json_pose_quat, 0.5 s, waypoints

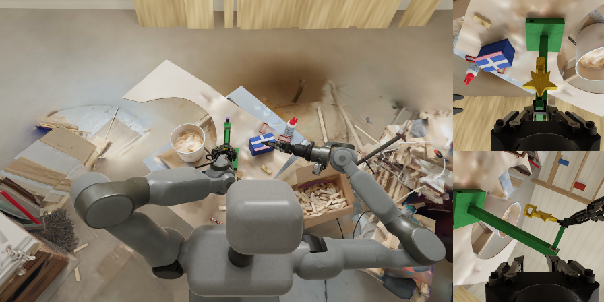R 445 -119 309, 39 88 -29, -31 42 85, 37. L 426 40 324, 74 -9 -66, 8 100 -4, 22. Camera -119 35 1295, 47 0 -88, 0 -100 -1
{"right": {"position": [0.445, -0.119, 0.309], "rotation": [0.258, -0.023, 0.802, 0.539], "gripper": 0.037}, "left": {"position": [0.426, 0.040, 0.324], "rotation": [0.410, 0.026, 0.911, -0.036], "gripper": 0.022}}

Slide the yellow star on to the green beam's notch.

{"right": {"position": [0.435, -0.148, 0.220], "rotation": [0.136, 0.350, 0.760, 0.530], "gripper": 0.038}, "left": {"position": [0.416, 0.046, 0.334], "rotation": [0.401, 0.017, 0.915, -0.049], "gripper": 0.032}}
